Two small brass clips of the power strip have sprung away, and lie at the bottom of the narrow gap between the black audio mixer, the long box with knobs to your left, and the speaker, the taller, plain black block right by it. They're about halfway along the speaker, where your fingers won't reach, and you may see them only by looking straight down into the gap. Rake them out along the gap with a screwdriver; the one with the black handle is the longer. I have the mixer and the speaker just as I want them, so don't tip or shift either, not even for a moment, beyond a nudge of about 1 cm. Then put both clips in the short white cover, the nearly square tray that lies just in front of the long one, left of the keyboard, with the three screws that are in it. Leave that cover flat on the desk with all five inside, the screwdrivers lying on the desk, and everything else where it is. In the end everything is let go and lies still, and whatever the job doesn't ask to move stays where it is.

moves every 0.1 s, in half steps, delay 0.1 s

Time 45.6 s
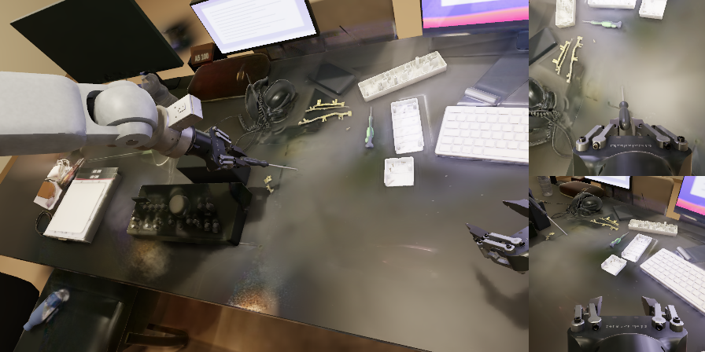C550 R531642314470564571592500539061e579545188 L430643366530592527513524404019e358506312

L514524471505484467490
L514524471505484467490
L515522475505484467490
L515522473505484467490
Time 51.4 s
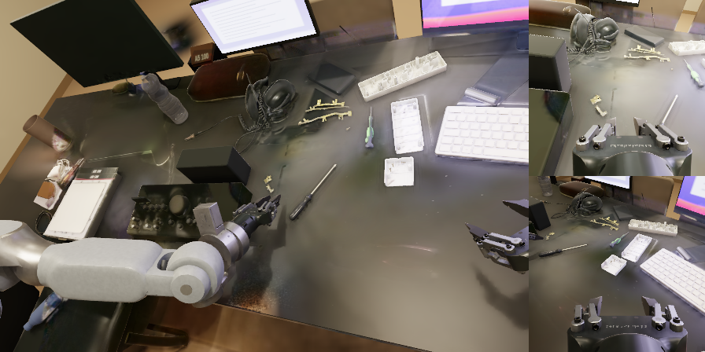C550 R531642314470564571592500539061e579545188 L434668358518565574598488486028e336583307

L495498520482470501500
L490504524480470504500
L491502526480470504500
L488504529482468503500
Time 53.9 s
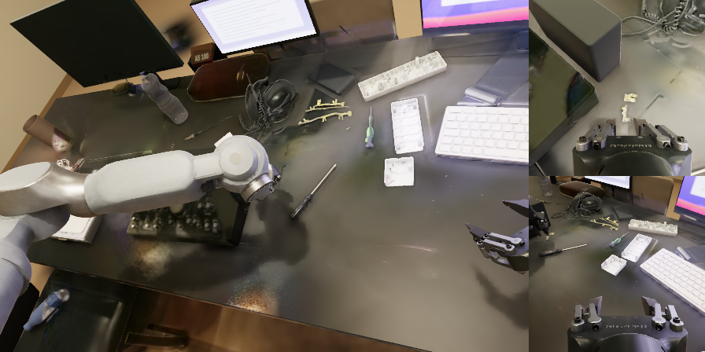C550 R531642314470564571592500539061e579545188 L427674367476588541587500550028e359577324

L497512505
L495512506e507480508
L495512506e507474510
L495506512
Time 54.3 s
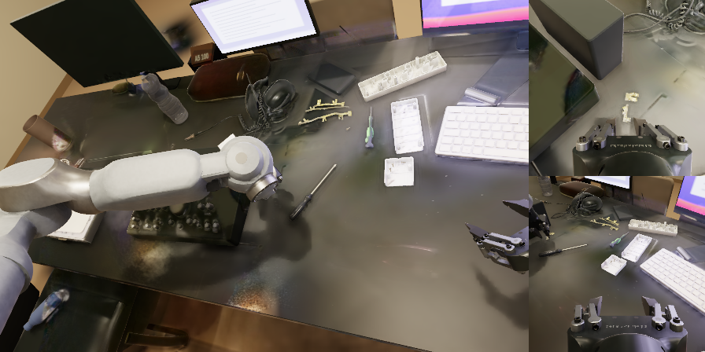C550 R531642314470564571592500539061e579545188 L427677368475588540586501551028e361576325

L496508507
L497510505
L499512502e506486507
L498514501e509484508
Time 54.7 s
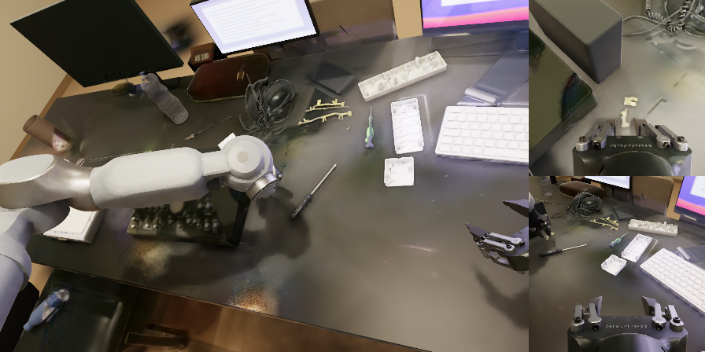C550 R531642314470564571592500539061e579545188 L426679369475588540586501552028e362575325

L499506504
L499506502
L501508502
L500500500
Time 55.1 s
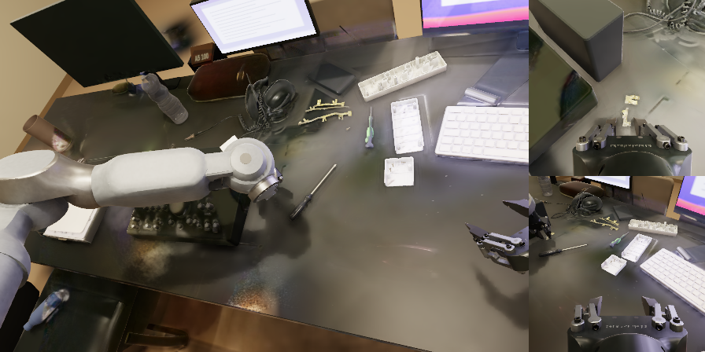C550 R531642314470564571592500539061e579545188 L426679370475588541586500552027e363573326

L500500500
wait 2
L500500500500500500494
L500500500500500500494
L500500500500500500495
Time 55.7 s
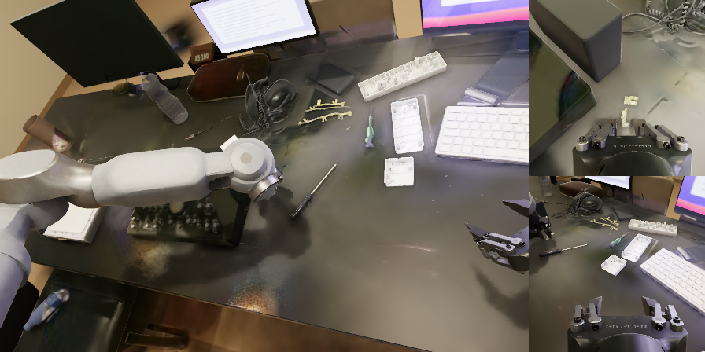C550 R531642314470564571592500539061e579545188 L426679370475588541586500552023e363573326

hold
hold
hold
hold
L500500500500500500486
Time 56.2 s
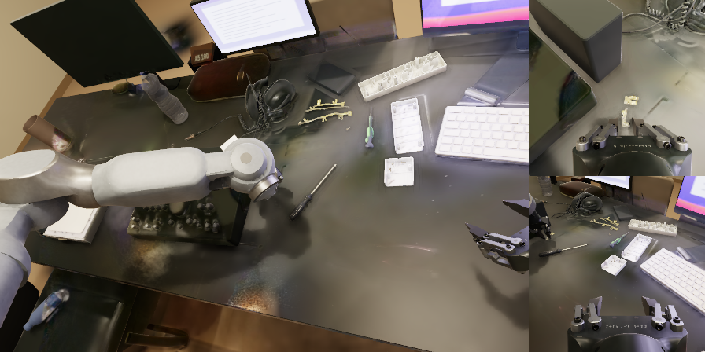C550 R531642314470564571592500539061e579545188 L426679370475588541586500552022e363573326

L500500500500500500486
L500500500500500500491
L500500500500500500495
L500500500500500500495
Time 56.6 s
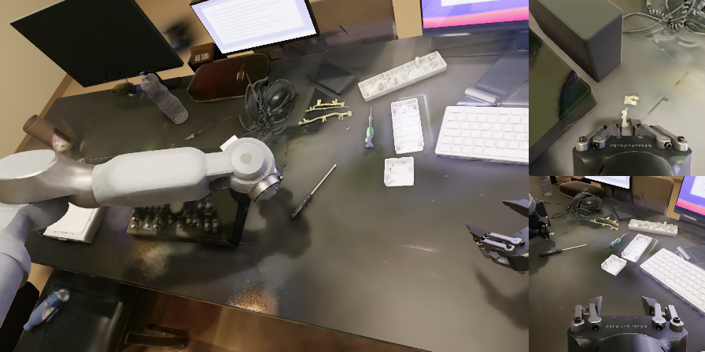C550 R531642314470564571592500539061e579545188 L426679370475588541586500552013e363573326

L500500500500500500495
L500492500
L500484500
L503464497
L506448492
L509462495
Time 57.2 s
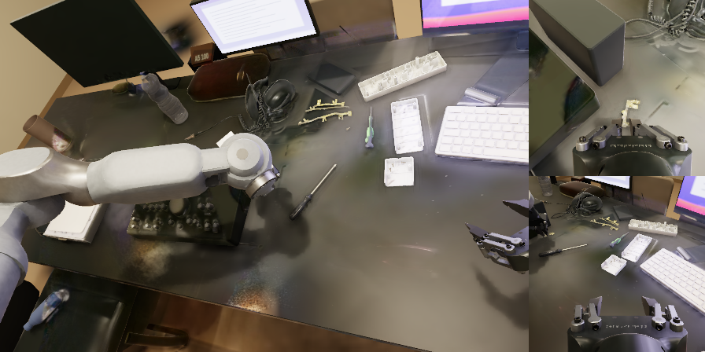C550 R531642314470564571592500539061e579545188 L425673370474588540585501552013e362571326

L507486496
L504500493
L502500493
L502500493
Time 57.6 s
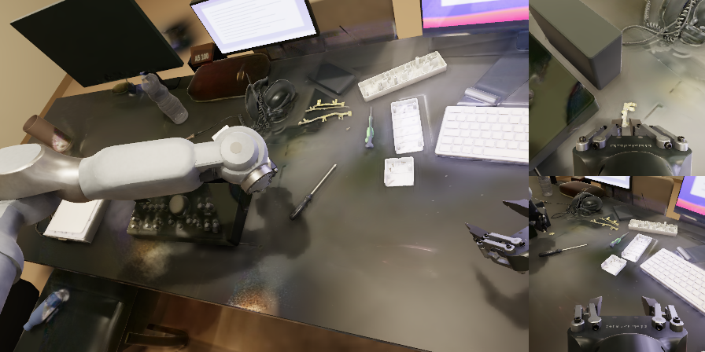C550 R531642314470564571592500539061e579545188 L426671370475588541585500552013e361569327

L501500496
hold
hold
hold
L512496499500508500490
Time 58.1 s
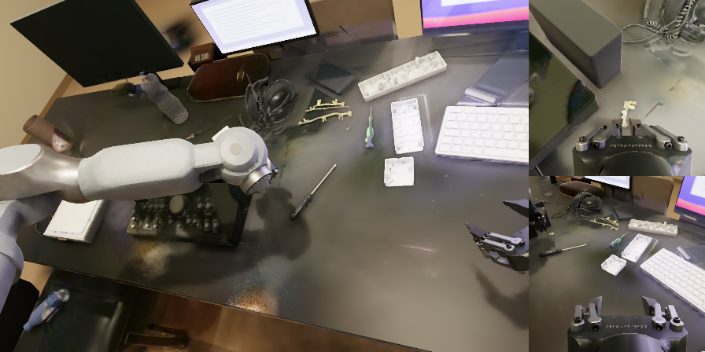C550 R531642314470564571592500539061e579545188 L426671369475588541586500552013e361569327

L524492495500516500490
L538484495502526499504
L548478494504534499500
L556476492501538498490e509464510
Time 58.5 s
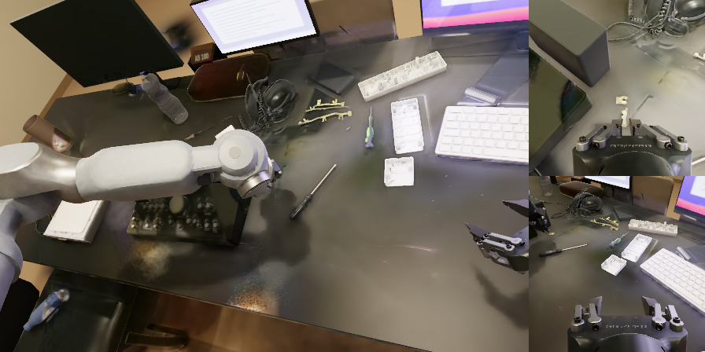C550 R531642314470564571592500539061e579545188 L433669368482588545593500537013e362567327

L558478491501540498490e511462509
L557476494504540499504
L555482490502540501500
L558484491502540499490
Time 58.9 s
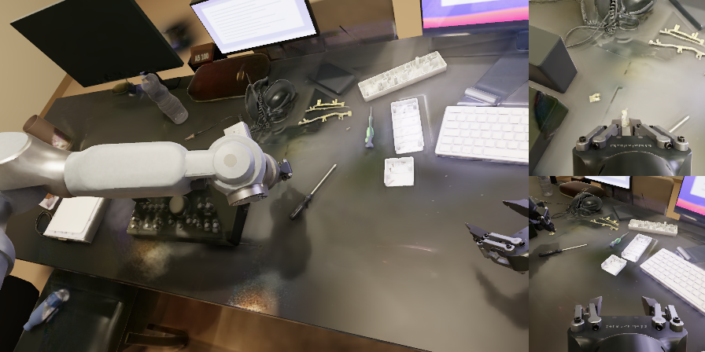C550 R531642314470564571592500539061e579545188 L444665366496588548600500509013e363562328

L557484496502538499490
L555486494502538499504
L557486496504540499500
L555490494502540499490
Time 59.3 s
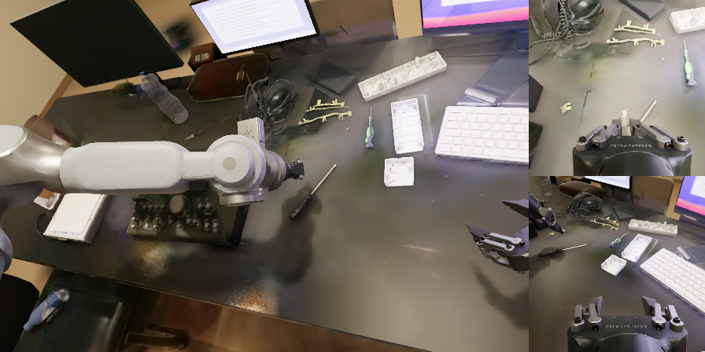C550 R531642314470564571592500539061e579545188 L455663365510587548598499481013e364559329

L557492494502538499490
L556494500502538499504e504504501
L554496505502538499500e504508501
L552500508501534498500
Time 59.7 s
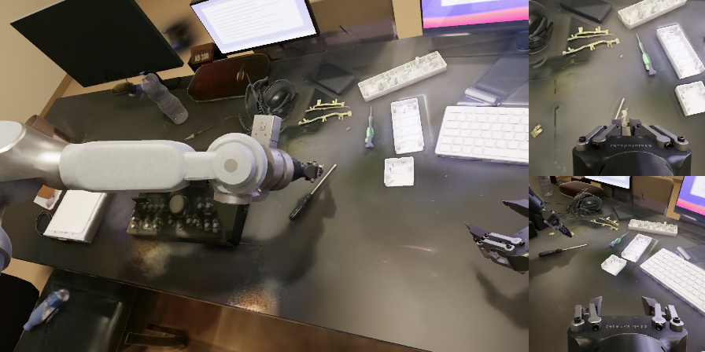C550 R531642314470564571592500539061e579545188 L467662362525587543588499453013e366558330

L552500508504534499490
L552502508504536501490
L551504510504538499504
L550506513502536499500
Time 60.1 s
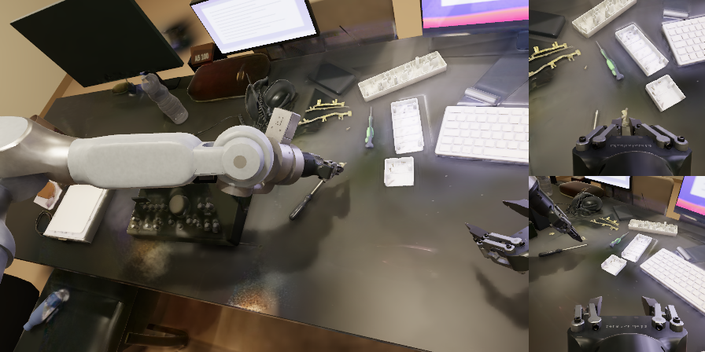C550 R531642314470564571592500539061e579545188 L479662361537586536571498430013e370558331

L548510515502534501500
L553510516504536501490
L551512516504536501490
L545512518504532499504
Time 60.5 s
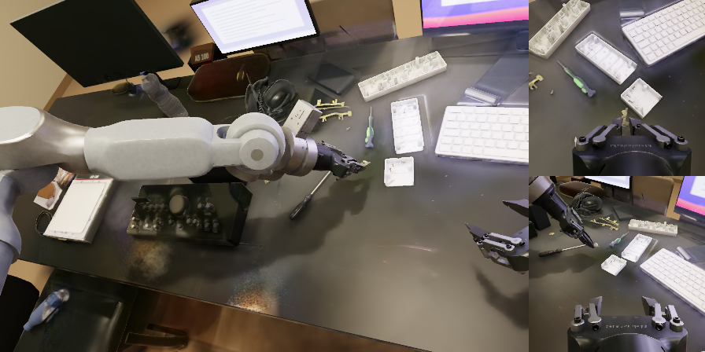C550 R531642314470564571592500539061e579545188 L491665360546585525549499413013e376556332

L537510520502526499500
L527510519502520501500e547474505
L516504520502510501490e538468503
L512502519504508501490
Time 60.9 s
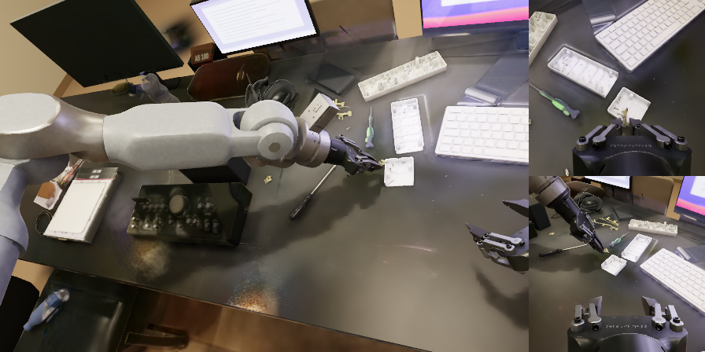C550 R531642314470564571592500539061e579545188 L497666360550585517535499406013e384554333

L513504515502510499504
L516504512502510499500
L511504516502508501500e527484500
L510504512502508501500e527482500
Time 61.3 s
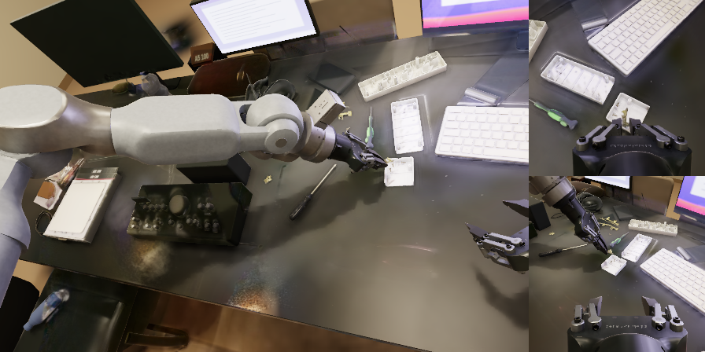C550 R531642314470564571592500539061e579545188 L500668360551585513527499404013e388552333

L511500516504506499500
L511500516504506499500
L510502512502508499500
L505502511
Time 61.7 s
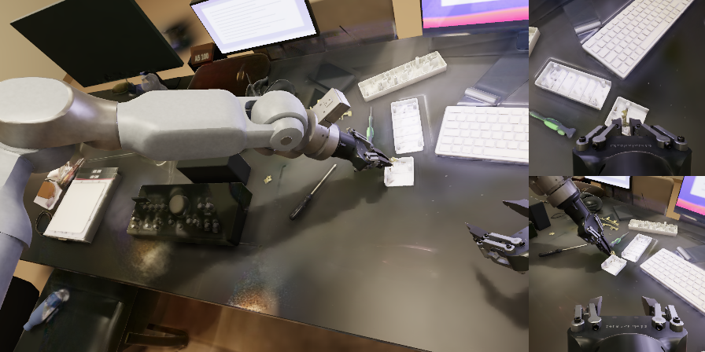C550 R531642314470564571592500539061e579545188 L503668361552585511521500402013e392551333

L500502515
L498502509
L498502507
L498500509
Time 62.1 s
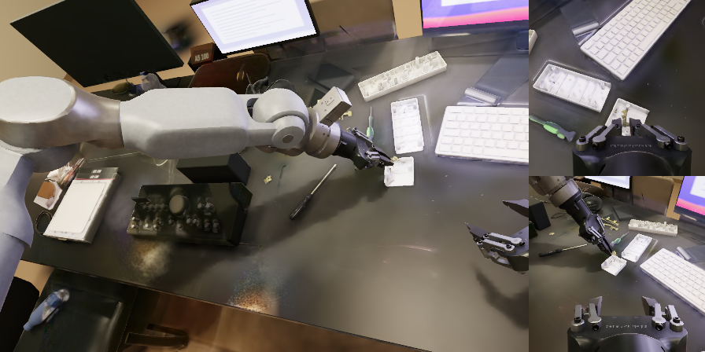C550 R531642314470564571592500539061e579545188 L503668362552585511521500402013e392551333

L498500507
L500500506
L499500504
hold
hold
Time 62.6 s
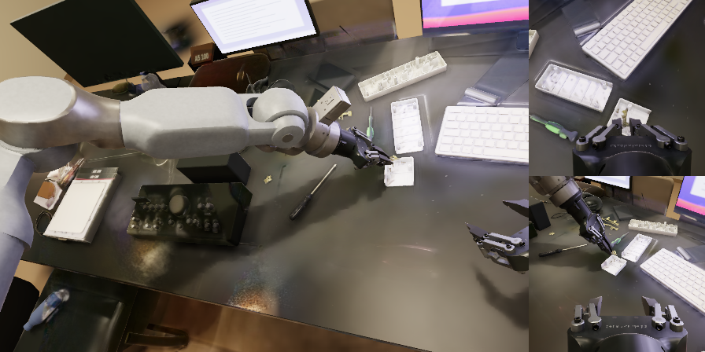C550 R531642314470564571592500539061e579545188 L503668362552585512521500402013e393551333

hold
L504514501
L508526500
L506526498
L504520501
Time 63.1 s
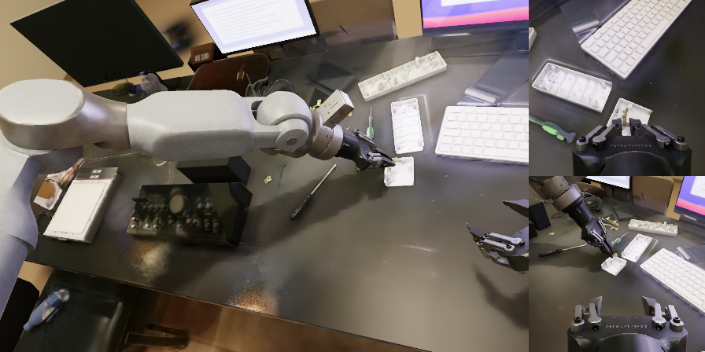C550 R531642314470564571592500539061e579545188 L504672362552585511521500402013e394553333

L505516503500498500500
L504516501
L504514501
L504512501
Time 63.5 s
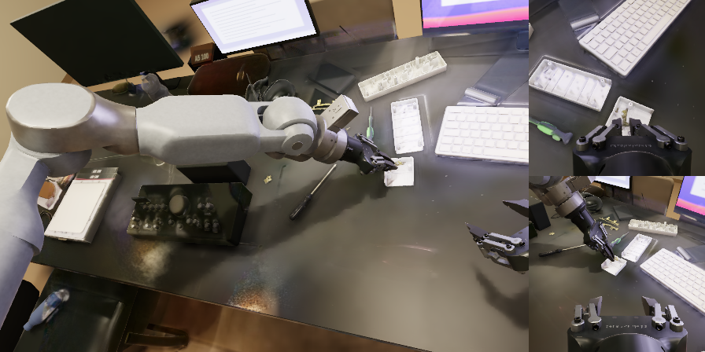C550 R531642314470564571592500539061e579545188 L505675363552585512522500402013e396556333

L502512499
L502512501
L502510501
L502504499
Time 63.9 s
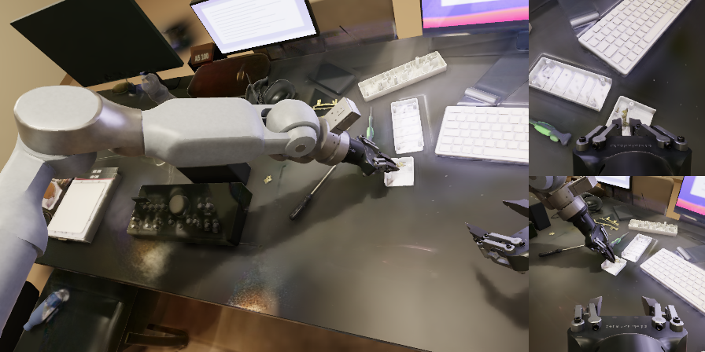C550 R531642314470564571592500539061e579545188 L505677363552585512522500402013e397557333

hold
hold
hold
L500500500500500500514
L500500500500500500507
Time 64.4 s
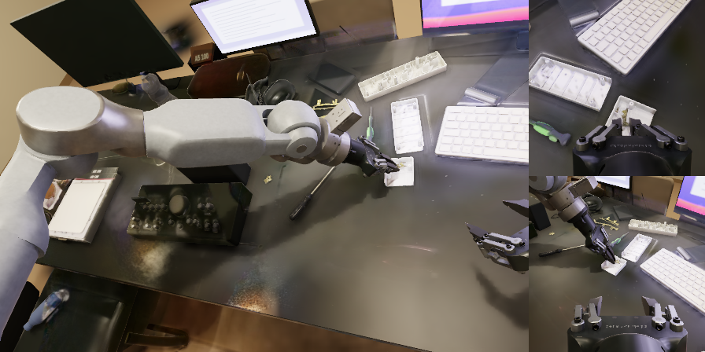C550 R531642314470564571592500539061e579545188 L505677363552585512522500402015e397557333

hold
hold
hold
hold
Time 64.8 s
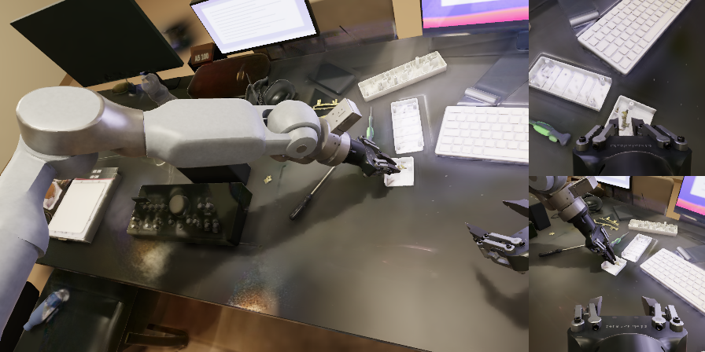C550 R531642314470564571592500539061e579545188 L505677363552585512522500402020e396556333

L498478499
L493456498
L479444498499500504500
L464446492498502507500
L449462496497502511504
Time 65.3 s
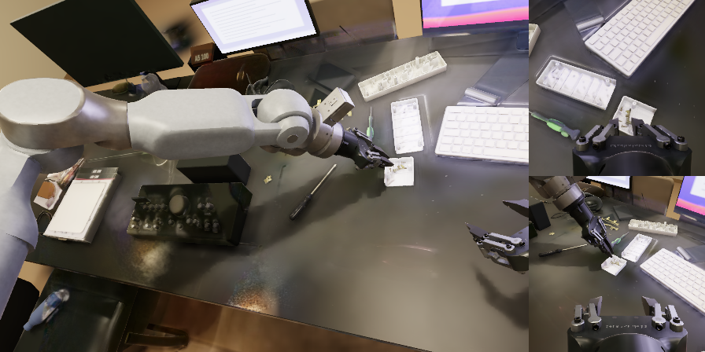C550 R531642314470564571592500539061e579545188 L500668364549586512523501403020e393550333

L439478497496504514500
L435486498496504514507
L432486501496502516505
L432486501496502516508e494450493
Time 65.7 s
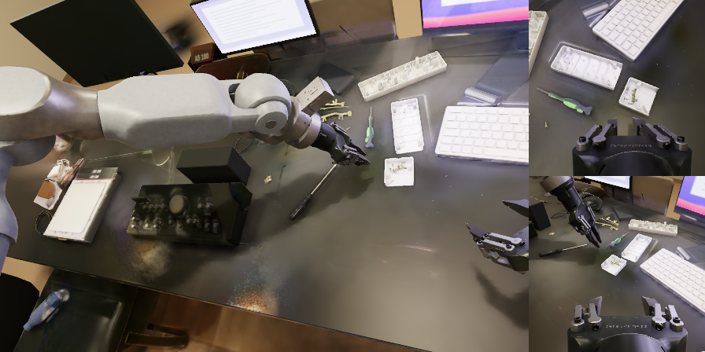C550 R531642314470564571592500539061e579545188 L487664365540591509521501402026e388542332

L434486501496504516505e500446492
L433490505498504515508
L432494503498504513505
L430500504496502514506
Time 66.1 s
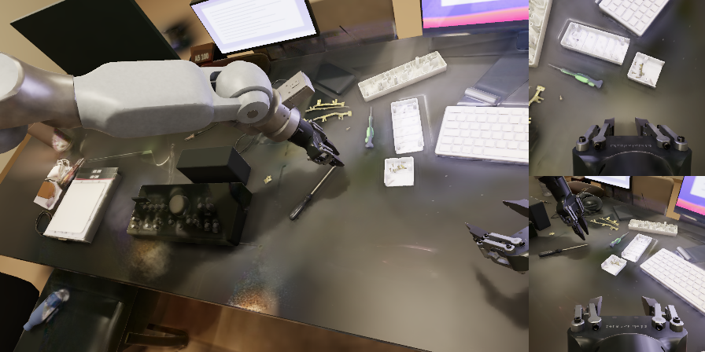C550 R531642314470564571592500539061e579545188 L474662367531595507519501402035e387534331

L431502506496502514500e508460491
L432504510497502511500e516458489
L430502518500502513500
L430508516499500511500
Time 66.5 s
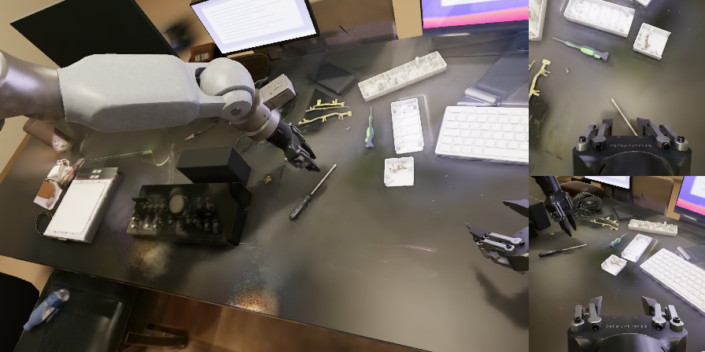C550 R531642314470564571592500539061e579545188 L460663369522597504517500402038e387528330

L432508518499500511500
L428510519499500511500e507482494
L433510520498502509500e513482494
L433512522499502511500
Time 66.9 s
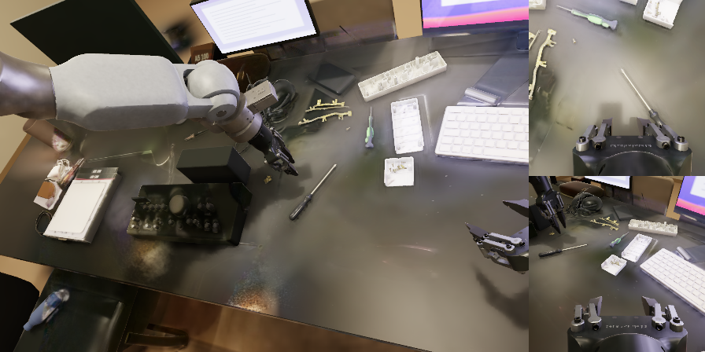C550 R531642314470564571592500539061e579545188 L446665371516599502516500401038e387526329

L431514522499500511500
L462508513
L464510511499500504500
L463512509e510498499
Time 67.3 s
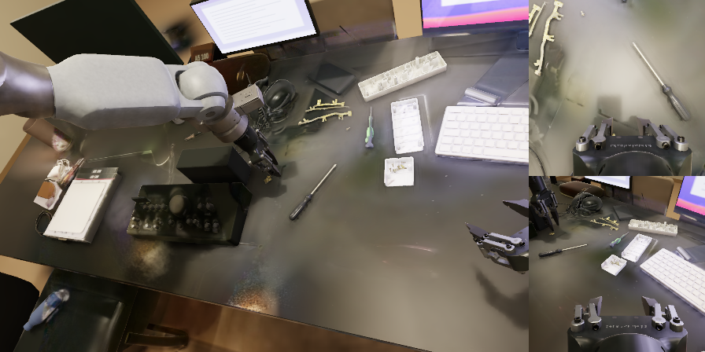C550 R531642314470564571592500539061e579545188 L437667374510599502515500401038e387525329

L458514512499500504500e512496499
L473506508
L484502509501500504500
L481506506
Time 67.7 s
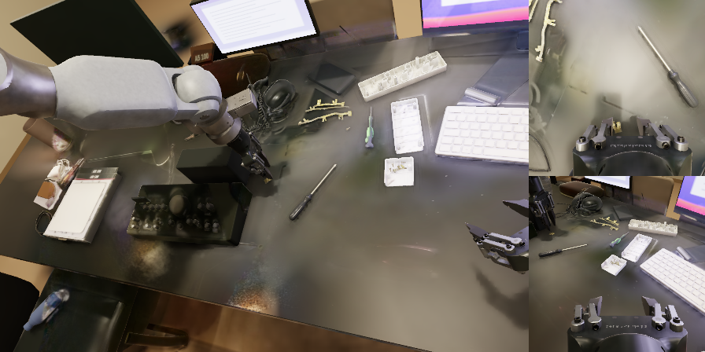C550 R531642314470564571592500539061e579545188 L431669376508600501515500401038e388525329

L479506506
L481506506499500502500
L485504505e513500500
L489504505e515498500
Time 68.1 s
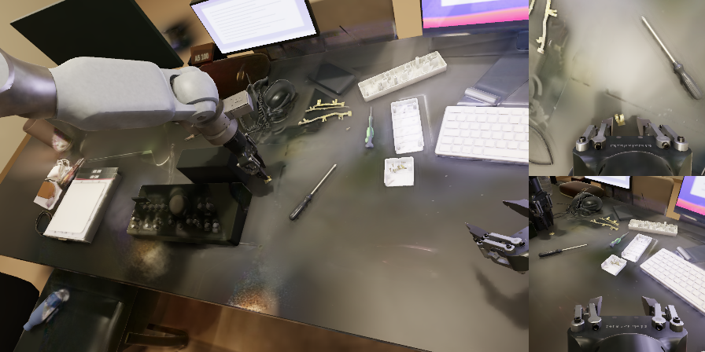C550 R531642314470564571592500539061e579545188 L427670377506600501515500401038e388526329

L487504504
L487502506501500502500
L491500505
L495500504
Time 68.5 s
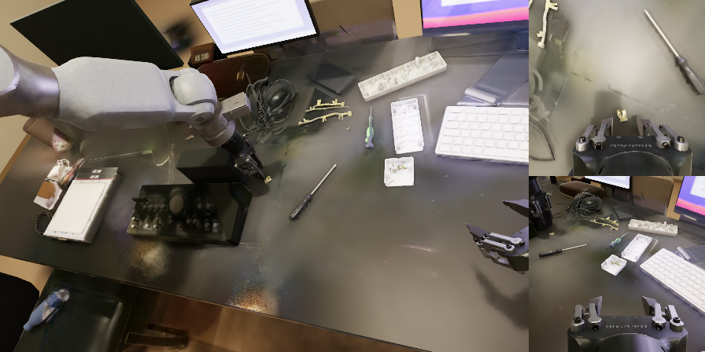C550 R531642314470564571592500539061e579545188 L425671377506600501515500401038e389526329

hold
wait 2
L500506500500498500495
L500510500500498500495
L502514499
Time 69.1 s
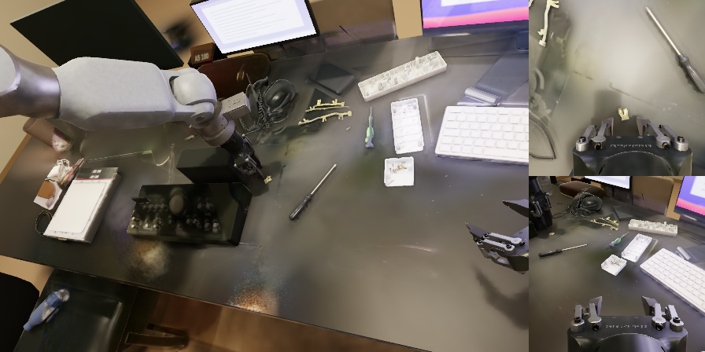C550 R531642314470564571592500539061e579545188 L424672377505600501516500401034e389526329

L504512501
L505512503
L507512502500498500500
L505510503
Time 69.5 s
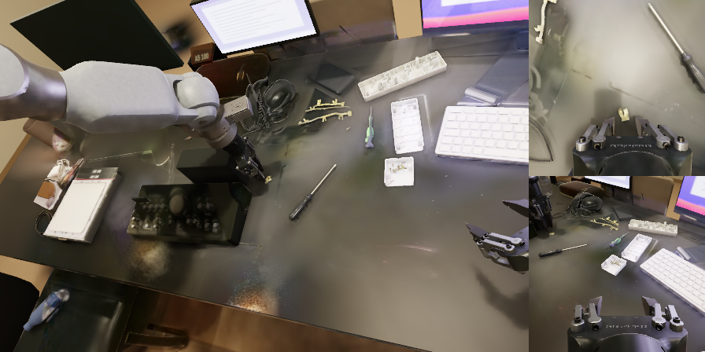C550 R531642314470564571592500539061e579545188 L424675378505600501516500401034e390528330

L506510500
L504510501
L506512500
L506512500
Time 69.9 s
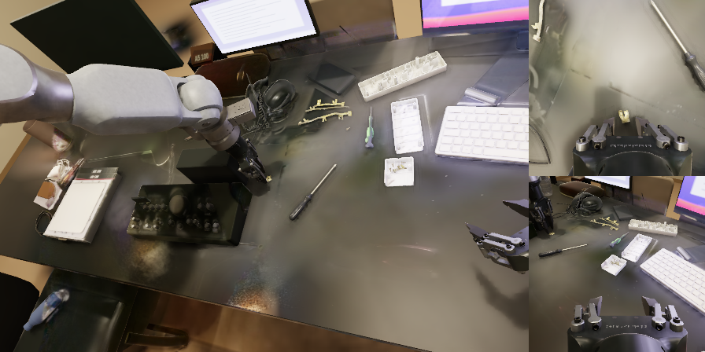C550 R531642314470564571592500539061e579545188 L424677378504600501517500401034e391530330

L505512503
L504508501
L504506501
L506506500
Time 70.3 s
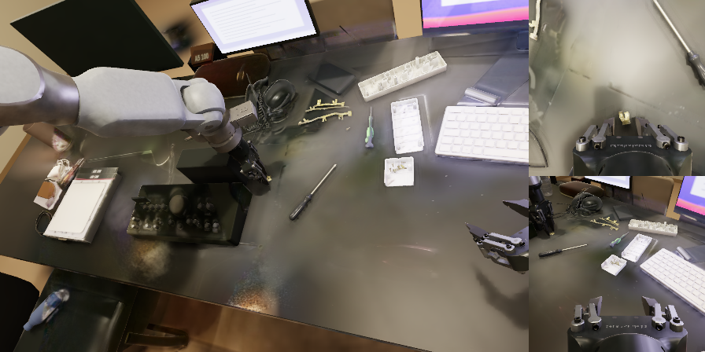C550 R531642314470564571592500539061e579545188 L425679378504600501517500401034e391532331

L506508500
L504508501
L504508501
L500500500
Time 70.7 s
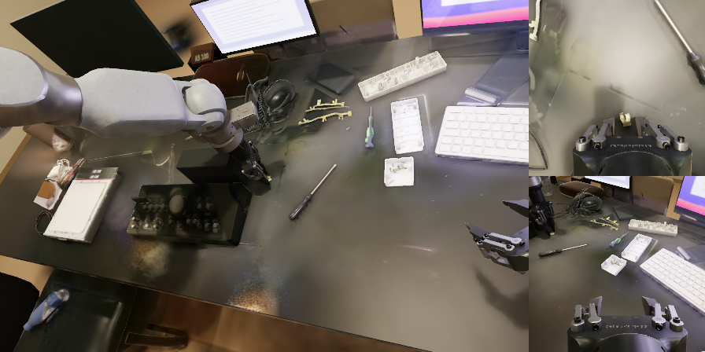C550 R531642314470564571592500539061e579545188 L425679378505600501517500401034e391532331

L500500500
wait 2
L500500500500500500494
L500500500500500500494
hold
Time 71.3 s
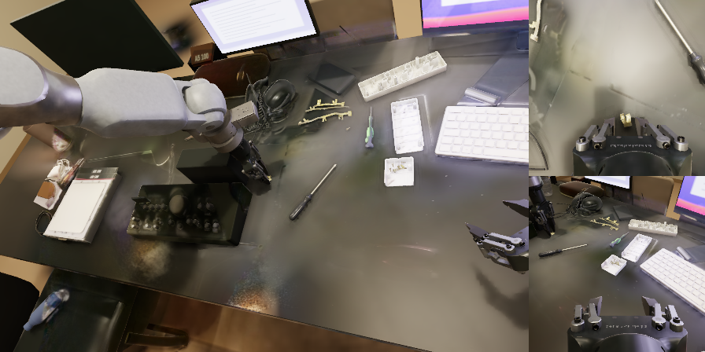C550 R531642314470564571592500539061e579545188 L425679378505600501517500401029e391533331

hold
hold
hold
L500500500500500500480
L500500500500500500480
